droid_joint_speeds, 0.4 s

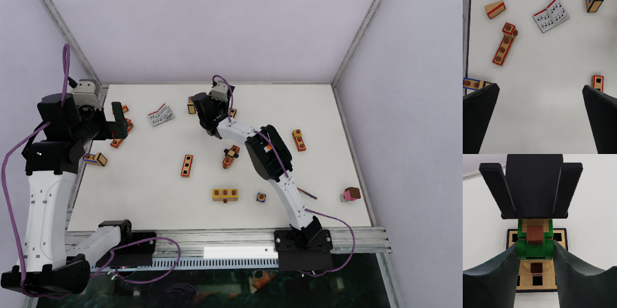R joints 39 138 105 3 55 26, 544 -29 101, 90 -32 -28, -33 -94 0, 31. L joints 1 58 74 -47 3 2, 289 299 322, 87 -4 -50, -4 -100 0, 87. Camera -154 -36 928, 48 -3 -88, -2 -100 2

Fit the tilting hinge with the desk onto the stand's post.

[0.00, 0.01, 0.00, 0.01, 0.00, -0.01, 0.39, 0.01, 0.05, -0.06, 0.07, 0.03, 0.06, 0.01]
